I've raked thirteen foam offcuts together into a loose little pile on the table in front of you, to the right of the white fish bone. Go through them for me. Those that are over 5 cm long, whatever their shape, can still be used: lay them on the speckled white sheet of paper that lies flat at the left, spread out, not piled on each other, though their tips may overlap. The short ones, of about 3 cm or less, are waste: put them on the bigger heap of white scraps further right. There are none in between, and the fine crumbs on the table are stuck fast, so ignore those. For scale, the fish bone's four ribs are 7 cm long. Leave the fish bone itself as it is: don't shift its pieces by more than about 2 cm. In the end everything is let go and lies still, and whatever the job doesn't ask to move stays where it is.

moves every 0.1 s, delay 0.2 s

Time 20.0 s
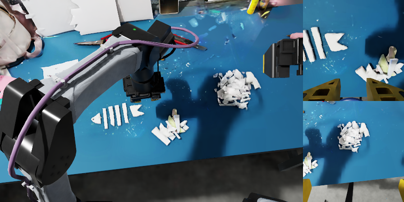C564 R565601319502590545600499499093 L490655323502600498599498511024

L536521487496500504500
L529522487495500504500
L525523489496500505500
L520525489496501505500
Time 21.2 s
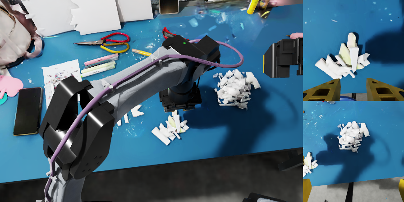C564 R565601319502590545600499499093 L511659317502600496600498509024

L505534497498502503500
L505533497498502503500
L504532496498502504500
L504529497498502504500
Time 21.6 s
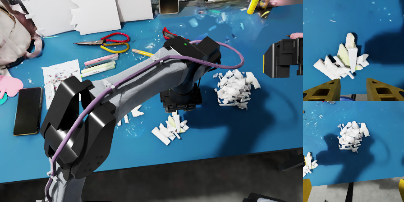C564 R565601319502590545600499499093 L511660317502600496600498509024

L503528496497502504500
L503528496497502504500
L503528496497502504500
L502524496498501504500
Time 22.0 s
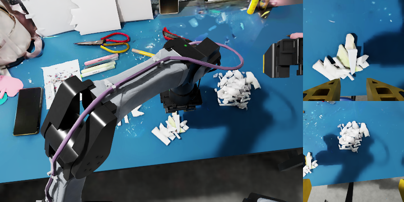C564 R565601319502590545600499499093 L511661317502600496600498509024

L501515497
L501505500
L500499502
L499499502
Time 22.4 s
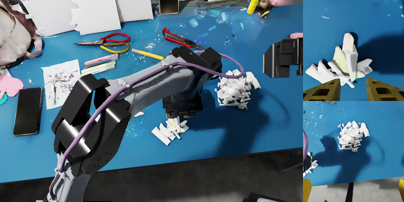C564 R565601319502590545600499499093 L512668316499600493600502507024

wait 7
L498505502
L497511503
L497515504
L497518504
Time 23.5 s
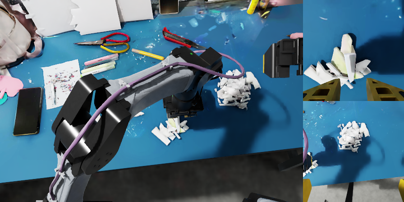C564 R565601319502590545600499499093 L512668316499600494600501508024

L498518505
L498518505
L498515505
L498514505
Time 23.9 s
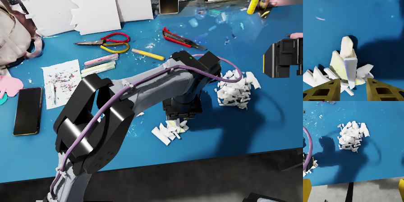C564 R565601319502590545600499499093 L512672316499600494600502508024

L498512505
L498511505
L497509504
L497507504
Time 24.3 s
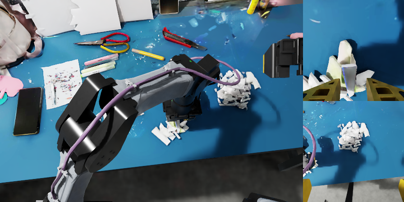C564 R565601319502590545600499499093 L512675316499600494600501508024

L496506503
L496505503
L496505503500501500495
L497505503500501500495
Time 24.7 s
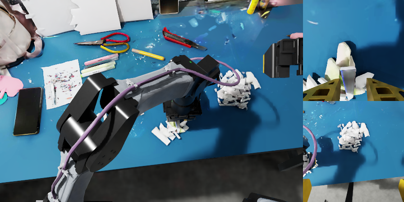C564 R565601319502590545600499499093 L513676316499600494600501508024

L498504502500501500492
L500501501500501500492
L500500500500501500492
L500500500500501500493
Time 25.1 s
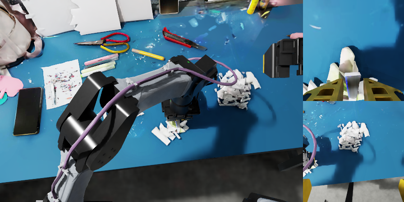C564 R565601319502590545600499499093 L512677317499600494600501508016

L500499499500501500495
L500500500500500500495
L500494499500500500506
L500488499
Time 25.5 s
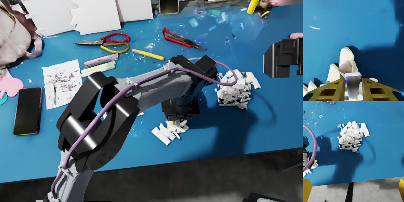C564 R565601319502590545600499499093 L512677317499600494600501507015

L500477500
L500466500
L500456500
L499452499
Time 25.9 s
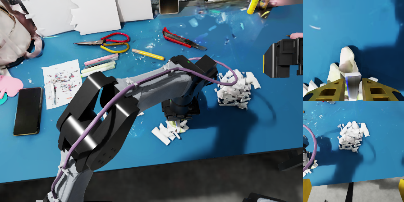C564 R565601319502590545600499499093 L512676317499600494600501507015

L497460496
L495468495
L495474495
L497475496
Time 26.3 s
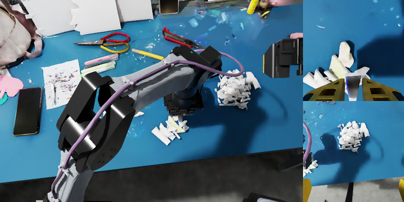C564 R565601319502590545600499499093 L513670318499600494600502507015

L499475498
L499475499
L500477500
L501483500
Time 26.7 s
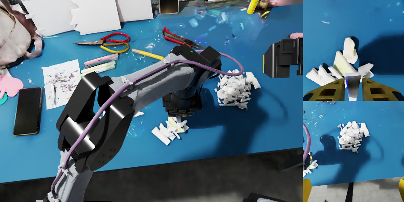C564 R565601319502590545600499499093 L512668317497600492600503507015

L500492500
hold
L500504499
L500504500
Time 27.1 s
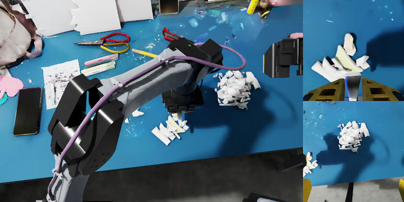C564 R565601319502590545600499499093 L512662317500600495600501507015

L501504500
L501504500
L500504500
L500504500
L501504500
L500504500
L500504500
R493506499498500500500 L488503504
R486513498497500500500 L475503508499498500500
R479520497495500500500 L463503512
R478522496495502499500 L458497516501498499500
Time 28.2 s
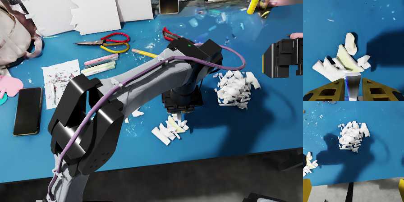C564 R565601319501590545600499499093 L511663317499600494600501507015

R479518498497503499500 L461490517504499496500
R480517498498504498500 L464488517505500495500
R481517499498505498495 L464490517505501496500
R481518499498505498495 L463493518504501497500
